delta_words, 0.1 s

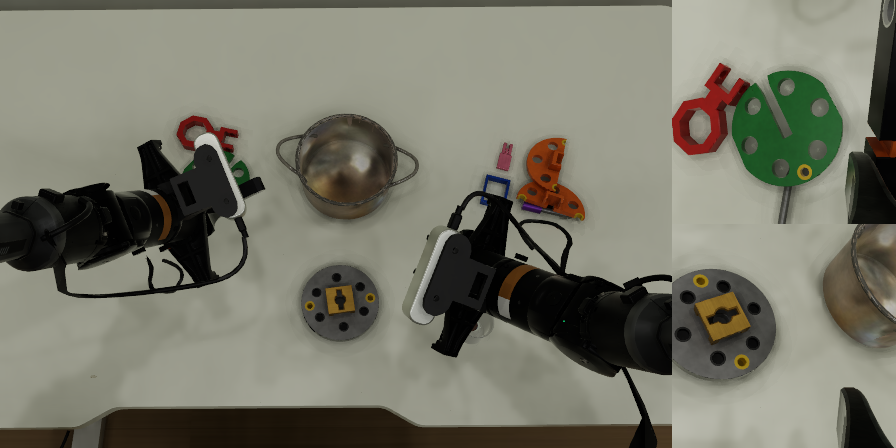R 101 744 253, -53 68 50, 34 -37 86, 30. L -149 788 329, 30 85 43, 40 30 -87, 16. Camera 885, 0 93 37, 100 0 0

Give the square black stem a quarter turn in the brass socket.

R left 29 up 2 away 1 tipaway 4 ccw 7 close 1 L right 76 down 6 near 10 tipaway 6 cw 23 tipright 8 close 6
